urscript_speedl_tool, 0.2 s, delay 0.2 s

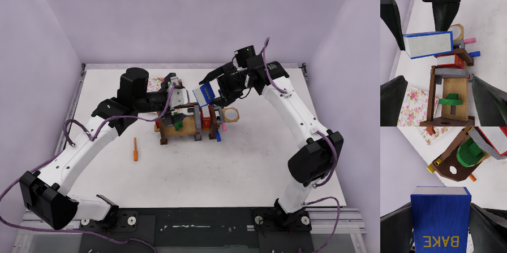R 64 670 558, -54 73 41, 42 66 -62, 62. L -14 636 485, 88 32 34, 18 44 -88, 86. Camera 952, 0 85 53, 100 0 0

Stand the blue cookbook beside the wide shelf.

speedl(in_tool([0.000, 0.023, 0.015, 0.00, 0.00, 0.16]), a=5) # right
rq_move(193) # right
speedl(in_tool([-0.002, 0.020, 0.011, 0.04, 0.02, 0.06]), a=5) # left
rq_move(1) # left
